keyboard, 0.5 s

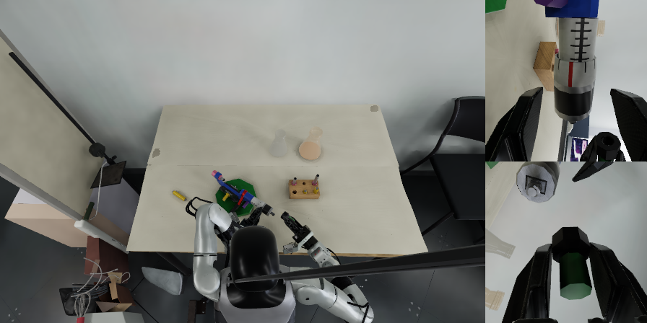R 135 911 330, -64 -8 76, -36 -84 -40, 28. L 38 946 362, 57 13 81, 11 -99 9, 53. Camera 1053, -2 85 53, 100 3 0

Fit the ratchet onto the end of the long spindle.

R> a11 f21 w8 q3 j2 x28 L> z2
